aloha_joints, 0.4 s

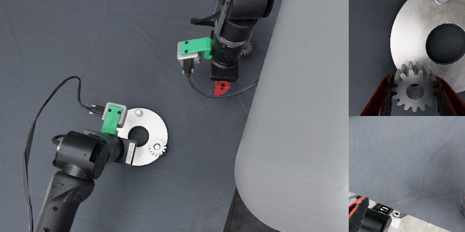R joints 17 134 -22 -30 -88 96, 201 -159 116, 3 22 -98, 25 -95 -21, 90. L joints -19 159 -71 25 79 -4, 375 44 44, 2 -19 -98, -100 -8 -1, 42. Camera 223 87 779, 6 -20 -98, -96 -29 0
[-0.332, 2.778, -1.232, 0.437, 1.371, -0.062, 0.46, 0.300, 2.340, -0.389, -0.528, -1.541, 1.676, 1.00]

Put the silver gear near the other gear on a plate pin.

[-0.315, 2.776, -1.244, 0.452, 1.360, -0.048, 0.28, 0.300, 2.340, -0.389, -0.528, -1.541, 1.676, 0.99]
